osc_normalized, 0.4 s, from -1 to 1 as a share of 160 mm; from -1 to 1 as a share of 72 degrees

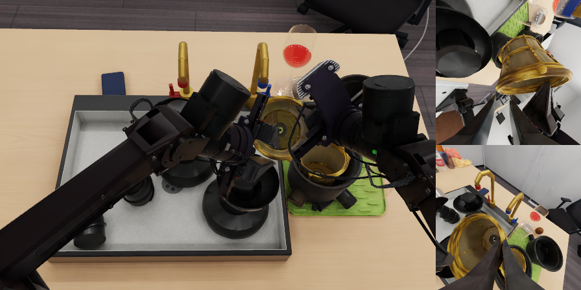R 386 -160 302, 72 43 -55, 61 -76 21, 4. L 312 -103 274, 21 -70 -68, 72 -36 59, 23. Camera -5 8 853, 50 -3 -87, -1 -100 3

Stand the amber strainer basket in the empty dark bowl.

[0.001, -0.002, -0.002, 0.000, 0.000, 0.000, 1.00, -0.003, 0.004, 0.013, -0.003, -0.001, -0.001, 0.46]
